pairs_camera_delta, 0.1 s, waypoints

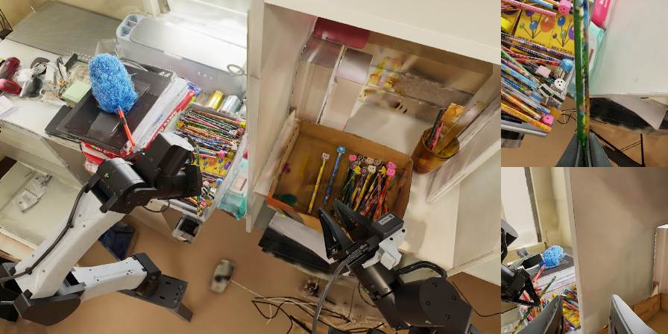R 136 75 537, -51 -80 32, 85 -41 35, 31. L -126 34 756, 34 2 94, 94 -11 -34, 6. Camera 962, 2 -51 -86

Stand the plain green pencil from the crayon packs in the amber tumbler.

R: position x=-13 y=+10 z=-16 rotation rx=+3.4 ry=-4.4 rz=-3.4 grip=+1 | L: position x=+26 y=+4 z=-26 rotation rx=+11.3 ry=+11.5 rz=+9.9 grip=-6
